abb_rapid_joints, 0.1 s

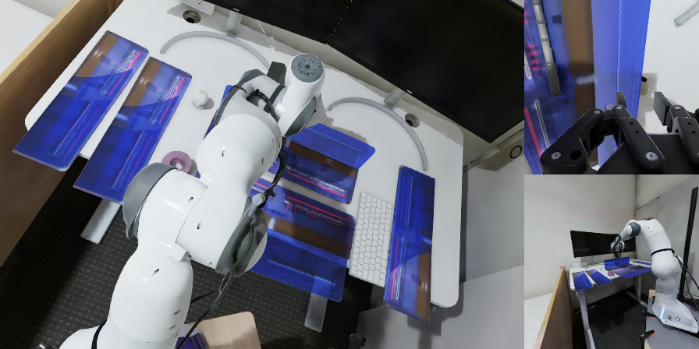R joints -20 25 -18 -96 5 147 80, 628 -461 129, 32 -33 -89, 82 -37 43, 38. Camera -10 -4 994, 42 -31 -85, -14 -95 28
MoveAbsJ [-19.9,25.2,-17.9,-95.7,5.1,146.8,80.4], vmax, fine, tool0;
g_MoveTo 37.6;

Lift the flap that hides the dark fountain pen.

MoveAbsJ [-20.4,25.9,-17.6,-94.8,5.0,146.5,80.4], vmax, fine, tool0;
g_MoveTo 37.9;
